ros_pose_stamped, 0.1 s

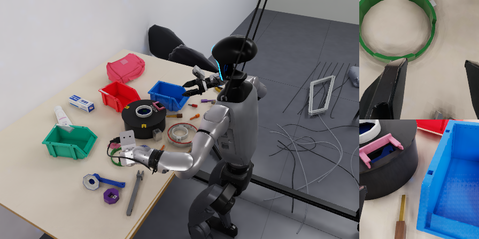R 282 -144 128, 80 50 -33, 49 -86 -12, 82. L 261 268 81, 47 -57 -68, -72 -69 8, 42. Camera -285 827 881, 40 -66 -64, -85 -52 0
right_pose: {position: {x: 0.2817, y: -0.1437, z: 0.1283}, orientation: {x: -0.797, y: -0.176, z: -0.544, w: 0.196}}
right_gripper: {position: 0.0818}
left_pose: {position: {x: 0.2608, y: 0.2681, z: 0.0815}, orientation: {x: 0.847, y: -0.346, z: 0.355, w: 0.191}}
left_gripper: {position: 0.0423}

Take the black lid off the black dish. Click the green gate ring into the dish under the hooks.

right_pose: {position: {x: 0.3102, y: -0.0927, z: 0.1126}, orientation: {x: -0.828, y: -0.208, z: -0.484, w: 0.192}}
left_pose: {position: {x: 0.2811, y: 0.2434, z: 0.0534}, orientation: {x: 0.847, y: -0.442, z: 0.259, w: 0.143}}
left_gripper: {position: 0.0421}
